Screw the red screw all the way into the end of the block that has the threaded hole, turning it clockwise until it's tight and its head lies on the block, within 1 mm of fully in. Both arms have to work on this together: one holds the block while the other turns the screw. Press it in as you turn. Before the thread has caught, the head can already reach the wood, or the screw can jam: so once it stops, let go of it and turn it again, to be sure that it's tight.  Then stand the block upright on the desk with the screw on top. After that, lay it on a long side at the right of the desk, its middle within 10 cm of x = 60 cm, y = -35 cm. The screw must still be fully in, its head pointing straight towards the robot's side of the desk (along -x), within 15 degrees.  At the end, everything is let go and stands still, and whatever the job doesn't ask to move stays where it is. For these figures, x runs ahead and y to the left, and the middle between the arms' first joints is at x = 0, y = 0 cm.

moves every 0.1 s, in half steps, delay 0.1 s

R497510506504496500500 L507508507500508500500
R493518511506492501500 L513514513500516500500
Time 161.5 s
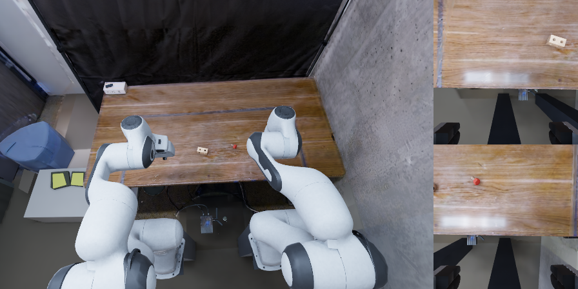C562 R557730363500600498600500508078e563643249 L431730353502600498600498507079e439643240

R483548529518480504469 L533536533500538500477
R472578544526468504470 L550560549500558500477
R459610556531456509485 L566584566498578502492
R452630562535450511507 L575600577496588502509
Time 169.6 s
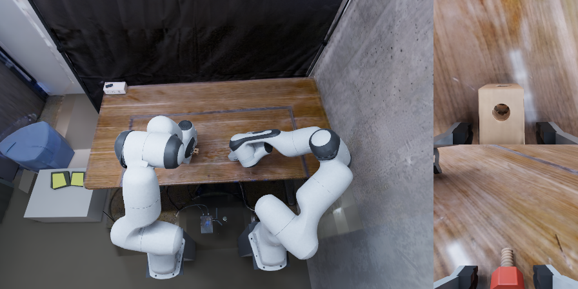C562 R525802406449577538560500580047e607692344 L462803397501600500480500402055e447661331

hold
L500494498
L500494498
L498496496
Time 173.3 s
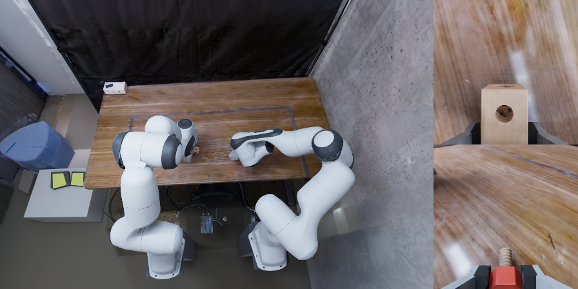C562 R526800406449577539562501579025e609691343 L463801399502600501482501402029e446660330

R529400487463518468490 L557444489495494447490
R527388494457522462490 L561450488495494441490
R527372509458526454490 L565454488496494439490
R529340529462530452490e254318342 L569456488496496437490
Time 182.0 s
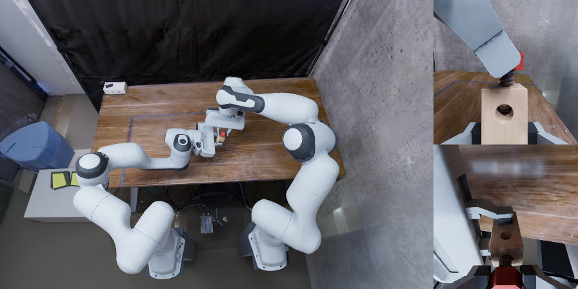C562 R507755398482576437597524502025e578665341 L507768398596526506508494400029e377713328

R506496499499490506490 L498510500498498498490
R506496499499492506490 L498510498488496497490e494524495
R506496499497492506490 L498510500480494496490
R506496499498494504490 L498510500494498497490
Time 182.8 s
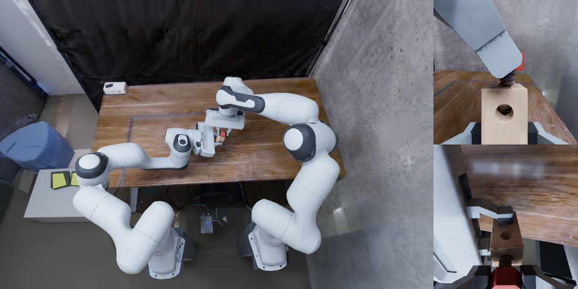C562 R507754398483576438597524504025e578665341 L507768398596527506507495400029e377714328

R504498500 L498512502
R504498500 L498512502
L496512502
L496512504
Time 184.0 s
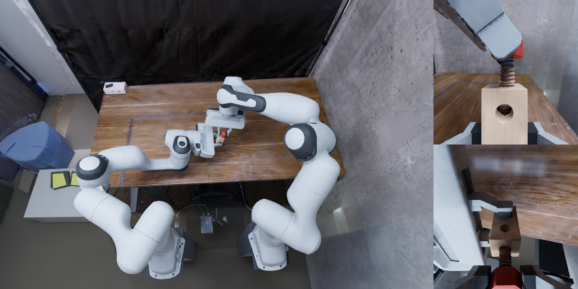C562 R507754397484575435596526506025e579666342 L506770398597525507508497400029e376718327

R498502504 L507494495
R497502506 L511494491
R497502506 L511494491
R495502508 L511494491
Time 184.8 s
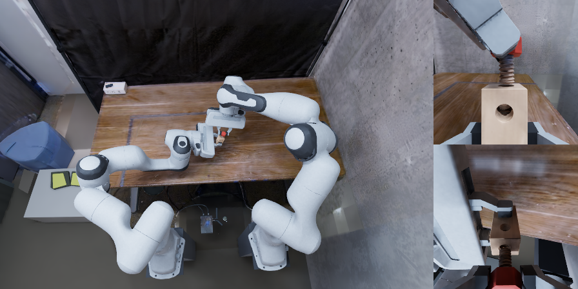C562 R507753398484575436596526506025e579666342 L507770398597525506507498400029e376718327

R487508515
R485512511e503520516
R485516509e504522516
R485516507
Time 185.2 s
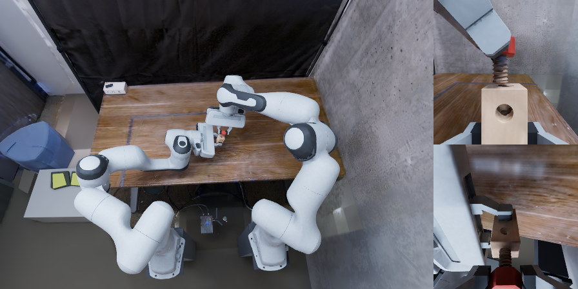C562 R507753399484575436596526506025e579666342 L507769398597525506507498400029e376718327

R485516507
R487516507
R487514509
R487512507
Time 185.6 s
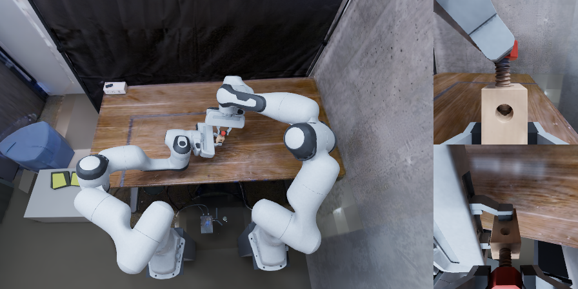C562 R507754399484575436596526506025e579667343 L506770398596526507508498400029e376718327

R487512507
R489512507
R489512507
R489512507
R491512507 L502498496
R491510507 L504496496
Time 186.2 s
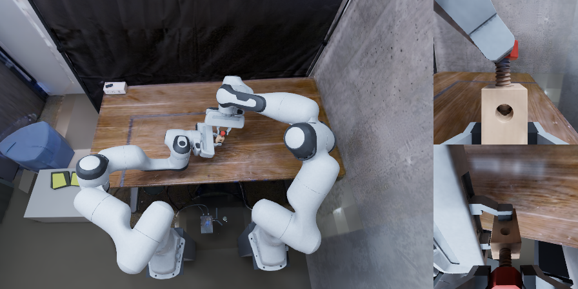C562 R506754399484575436597525506025e579668344 L506770398596526507508498400029e376717327

R491508507 L504494496
R493508507 L504494496
R493508507 L504494496
R493506507500506496490 L504494496492500499490
R493504507499510494490 L504494498484496499490
R495502508499508494490 L502494498480496498490
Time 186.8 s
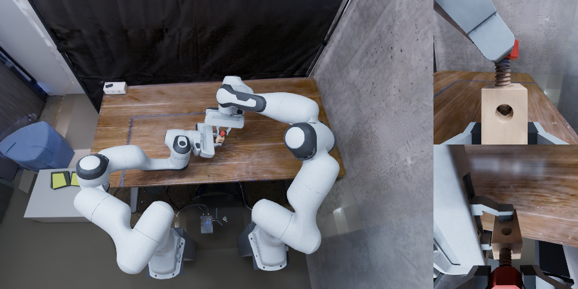C562 R506755399484575436597524504025e579668344 L506770398596526507508495400029e376717327

R495502508500506498490 L502494498478494498490
R495502506500506496490 L500494498490498499490
R493502505500508496490 L500496498504502500490
R493502505500508496490e504508504 L500494500516504501490
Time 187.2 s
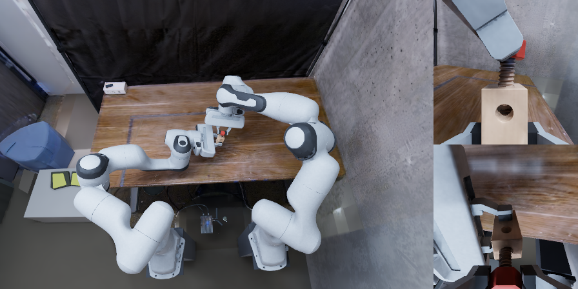C562 R506754399484575436597522502025e579668344 L506770398596526507510487401029e376716328

R493502505e506508505 L500494500524506500490
R495504506502498504490 L500496500514504501490
R495504506503492510490 L500496500502500498490
R495506506501492510490 L500496498492498497490
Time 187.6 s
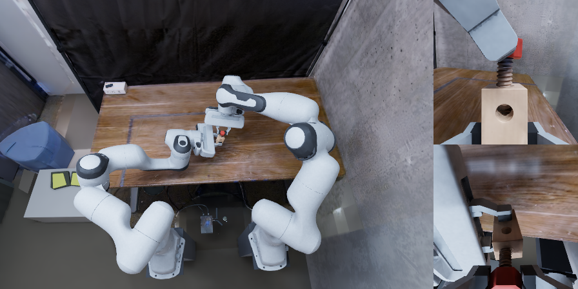C562 R506754399485575436598520501025e579668344 L506770398596526507509491401029e376716328

R495506506501494510490 L500496498484496499490
R495504506501496508490 L500496498496500498490
R496504504501498506490 L500496498514504499490
R496504504501498506490 L500496498516504499490
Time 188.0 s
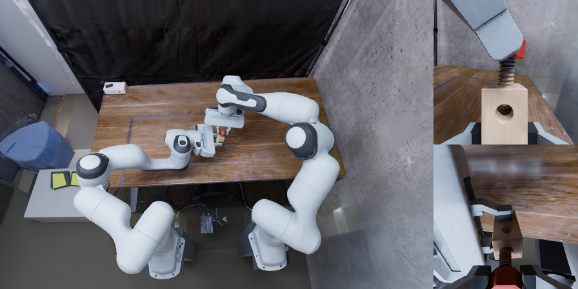C562 R506754399485575436598521502025e580668344 L506770398596526507510487401029e376716328

R496504504501498506490 L500496498514504499490
R496504504501498506490 L500496498512504499490
R496504504501498506490 L500496498510504499490
R496504504501498506490 L500496498510502499490
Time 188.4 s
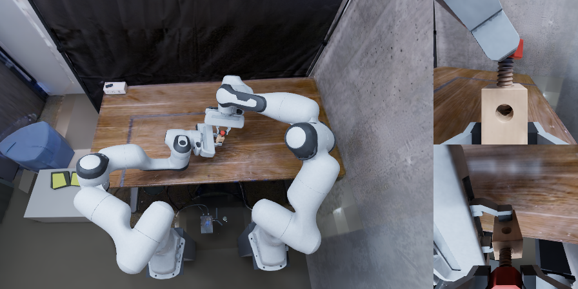C562 R506754399485575436598521502025e580668344 L506770398596526507510490401029e376716328

R496504504501498506490 L500496498508502499490
R496504504501498506490 L500496498508502499490
R496504504501498506490 L500496498506502499490
R496504504501498506490 L500496498506502499490
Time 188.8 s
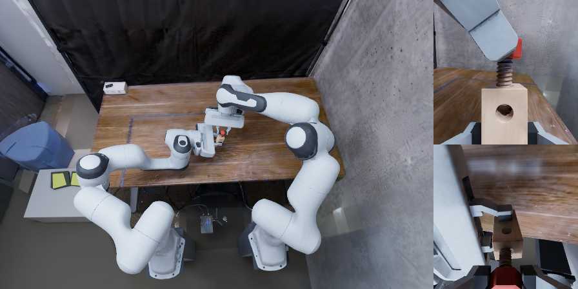C562 R506754399485575436598521502025e580668344 L506770398596527507509492401029e376716328

R497498506499498508490 L500496498506502499490
R501492506499500508490 L500496498
R503484506497500508490
R507476509497502510490
R507476509497502510490
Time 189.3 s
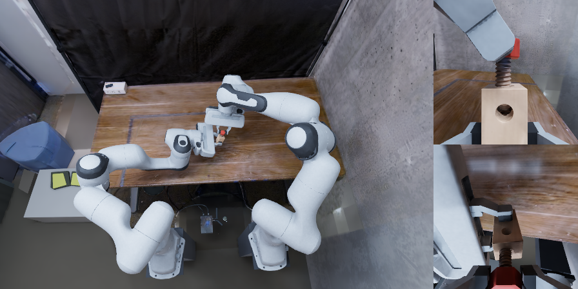C562 R506753399485575436598522502025e580668344 L507769398596527507508494401029e376716328

R505478507495502510490 L498504498
R506486501495502510490 L494506501
R505490492493500507490 L489510509
R503492488493498507490 L487510511
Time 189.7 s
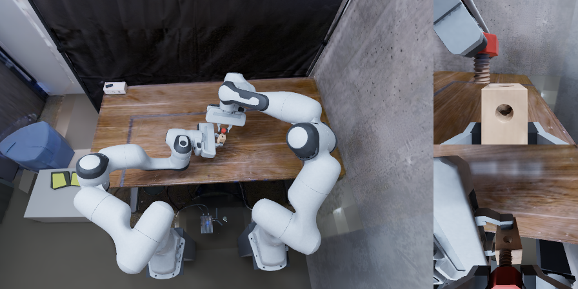C562 R508752401483576437597523501025e581669344 L508768397596526505506494400029e376716328

R503494486495498508490 L489510509
R503492488495498508490 L493510507
R503490488495498508490 L497510506
R503490488495498506490 L502508504
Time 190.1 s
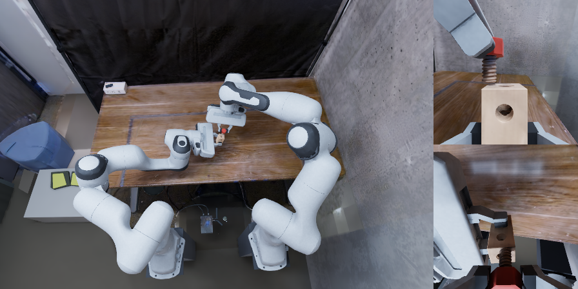C562 R508753401482575436597523500025e582669344 L506769398597525506508494400029e376716327

R501490488495498506490 L502506504
R501490488495498506490 L504502504
R501490488495498506490 L504502502
R503492490 L504502502
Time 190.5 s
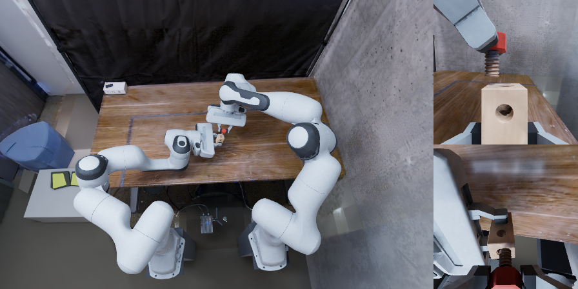C562 R508752401481574436597524500025e582669344 L506769398597525507508494401029e376717327

R503494492 L504502502
R501496494
R501498494
hold
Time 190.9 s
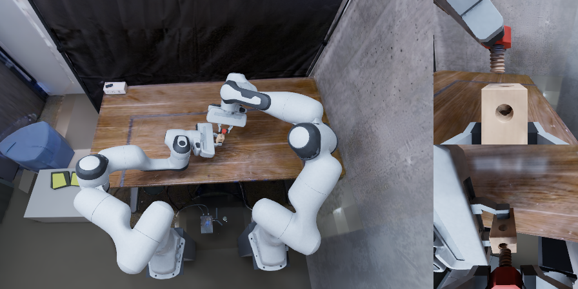C562 R508751400480573434596526500025e582669344 L506769398597525506508494401029e376717327

hold
hold
hold
hold
hold
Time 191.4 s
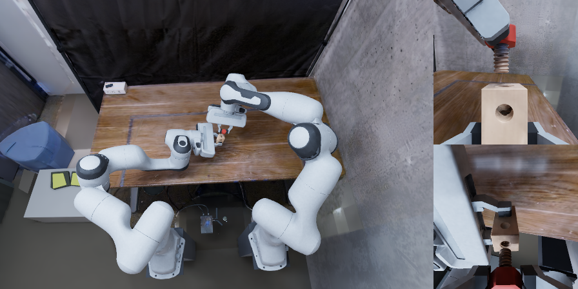C562 R508751400481573434597526500025e582669344 L507770398596526507508494401029e376717327

hold
hold
hold
hold
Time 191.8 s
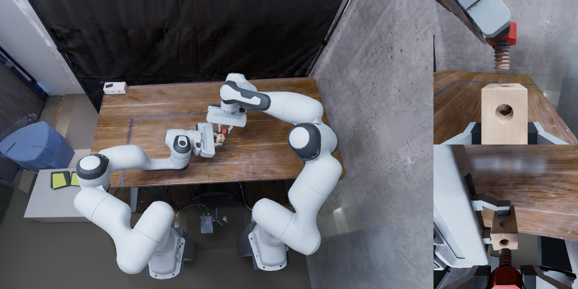C562 R508751400481573435597526501025e582668343 L507770398596526507508494401029e376717327

hold
R500504500
R498506498
R498508498
R496510496
R494512497
R494514499
R494514501
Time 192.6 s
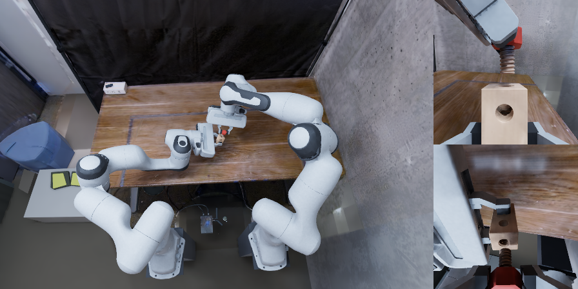C562 R508752399481573434597525501025e582668343 L507770398596526507508494401029e376717327

R494514503
R493514505
R491516505
R491516505
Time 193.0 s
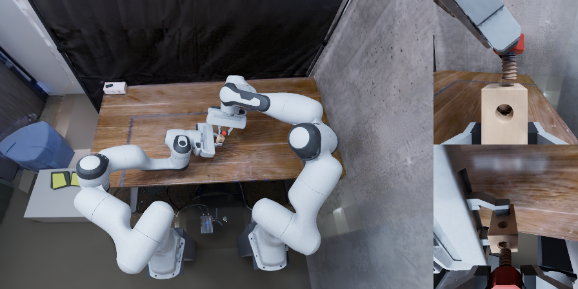C562 R508753398481573434597525501025e582668343 L507770398596526507508494401029e376717327

R491516505
R491514505
R491512505
R489510505
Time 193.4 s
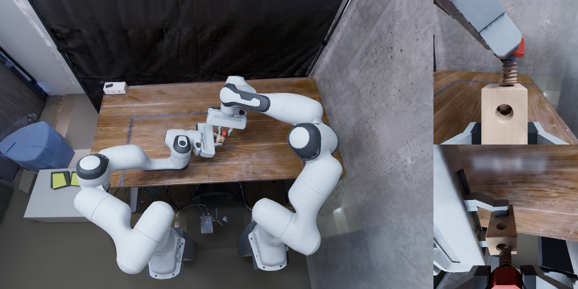C562 R508754398481573434597525500025e582668343 L506770398596526507508494401029e376717327

R489510505
R491510505
R494510503
R496508504
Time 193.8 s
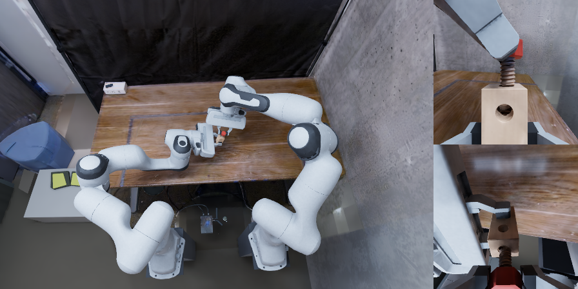C562 R507754398481573435597526500025e582668343 L506770398596526507508494401029e376717327

R498506504
R498504504 L500496500
R498504504 L500496500
R500502504 L500494500
R500502504 L502494500
R500502504 L502494500
R500502504 L502494498
L502494498
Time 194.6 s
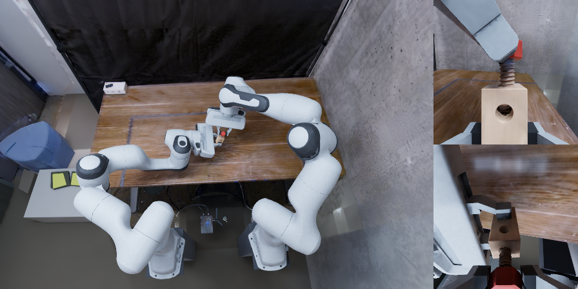C562 R507755398480573435597526500025e582669344 L506770398596526507509494401029e376716327

L502494498
L504494498
L502496498
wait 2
R504498502
R502500502
R502504502
R502506502
R500508502
R500506502
R502506502
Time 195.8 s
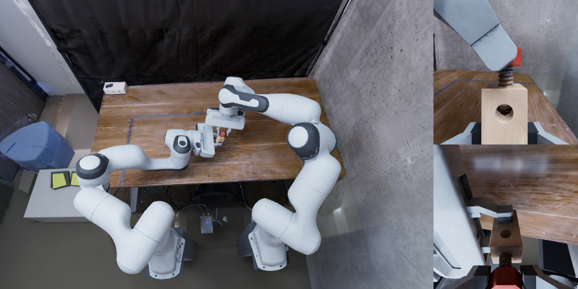C562 R506756399481573435597526501025e582670345 L506770398596526507509494401029e376716327

R502504502500502500535
R502504502500502500535
R500502500508492505526
R496498498513484509505 L496506504
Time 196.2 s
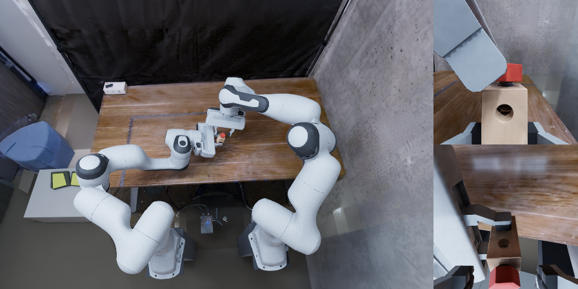C562 R507757399481573435597526501058e582670345 L507768398596526506508495400029e376716327

R495494493526464519500 L493510505
R493492489536448525500 L493510505
R496492482543436532500 L493510505
R502490478547430535500 L496510504
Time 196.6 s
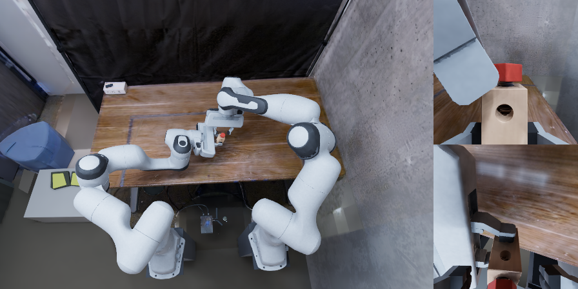C562 R506758401484579440594531516058e582670345 L507768398596526506508495400029e376716327

R510490477553422537500 L498508504
R516488475557418537500 L500506504
R519488474559414538500e566462436 L502502502
R519490472561414536500e572470434
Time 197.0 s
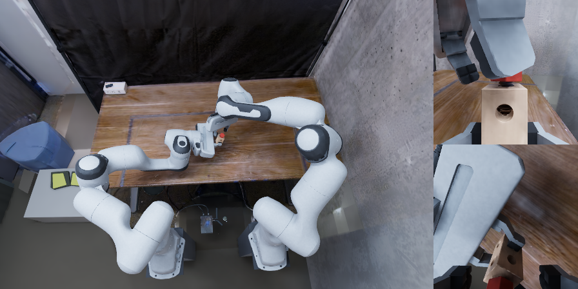C562 R504757403487591460569537562058e588668341 L506769398596526507508494401029e376716327

R517494471561414538500
R513496469559412540500
R509502469549422535491
R503504468541434532491
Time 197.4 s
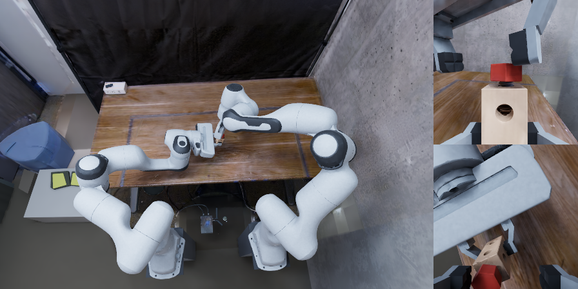C562 R506756403482597484529521593055e597666334 L506769398596526507509494401029e376717327

R501510470526456523494
R499516468513474513500 L504498500
R499518468503484506500 L502496502
R499518468502490502500 L502492502
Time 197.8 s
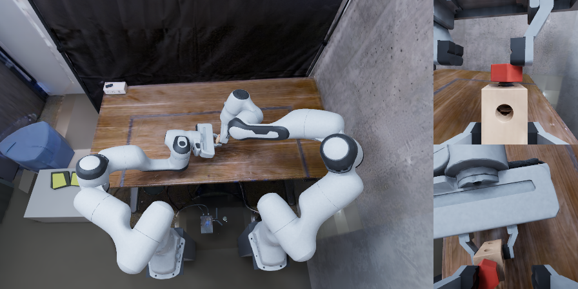C562 R505756403474596494508509599044e603668332 L506770398596526507509493401029e376717327

R503516470500492500500 L504490502
R503516470500494500500 L504490500
R503516470 L504490500
R503516468 L504490500
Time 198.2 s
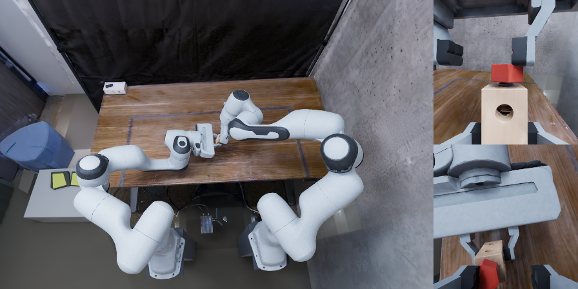C562 R505756403473596494506507600044e604669332 L506771398596526507509494401029e376717327

R503516468 L504490500
R503516468 L504490500
R503516468 L504490500
R505516468 L504492500
R505518464500488500500 L504492500
R504522460500480500500 L504492498
R504526454502472500500 L504494498
R505530448502468500500 L502494498
R505534444500464500500 L502494498
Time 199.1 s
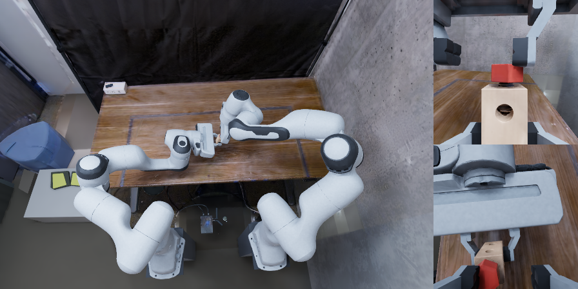C562 R505756403473596495499504600044e604669332 L506770398596526507508494401029e376717327

R508536440500464500500 L502494498
R508540436498464500500 L500494500
R508544434498464500500 L500494500
R510544435494472497491 L498494500
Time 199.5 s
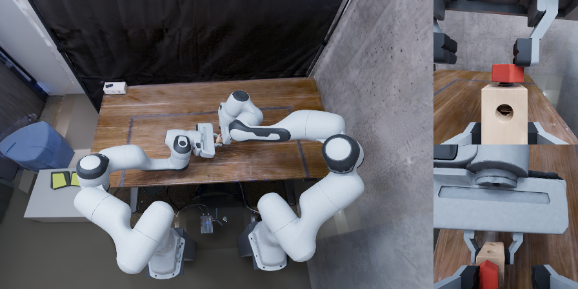C562 R505756403473596497485499599044e605670332 L507770398596526506508494400029e376717327

R510544437492480497491 L498494502
R510544441490486497483 L498494500
R511542447490490497483 L502492496
R511542447490490497483 L500492496
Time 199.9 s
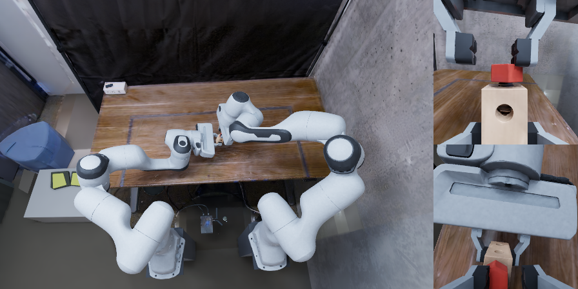C562 R504756401473596496479499598017e606671331 L506771399596526507509494401029e376717327

R512540455492492497493 L507492487
R512540455492492497495 L507492487
R512542455492492497500 L507492487
R512540457492494497500 L507492487
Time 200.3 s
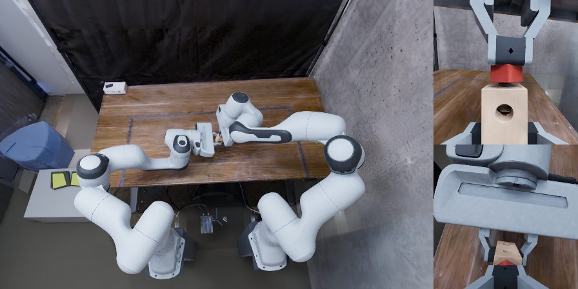C562 R504756400473596495478499598000e606671331 L505771400596527508510494401029e376717327

R512540457492494497500 L507492487
R512540457492494497500 L507492487
R510550457490500497500 L507492487
R508558457488506497500 L507492487
R506566454482528494500 L507492487
R502576454476550494500 L507492487
R502574454473564491500 L507490487
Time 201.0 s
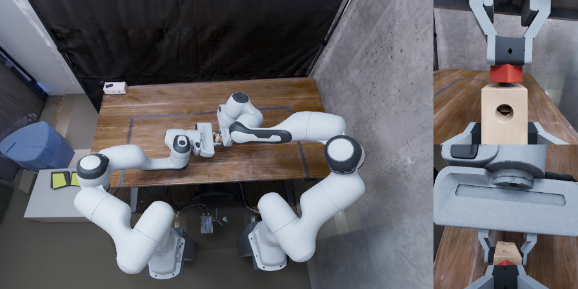C562 R504756400473596495485501599000e606671331 L505771400596527508510494401029e376717327

R504570454471570489500 L509486489
R506562454469572487500 L511478491
R508558455469574487500 L511474491
R508556453469574485500 L511474491
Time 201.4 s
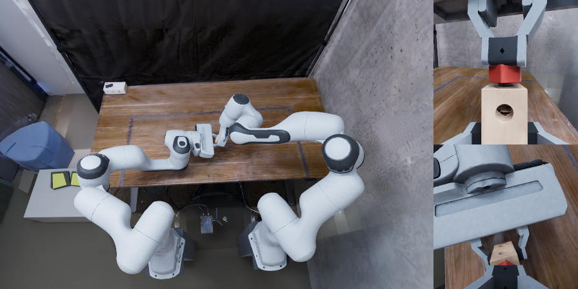C562 R504758400471596495520511597000e605669332 L505773399596527508510493401029e376717327

R508556453469574485500 L511474491
R509556451469576485500 L511474491
R509556449469576487500 L511474491
R507556448469576487500 L511474491
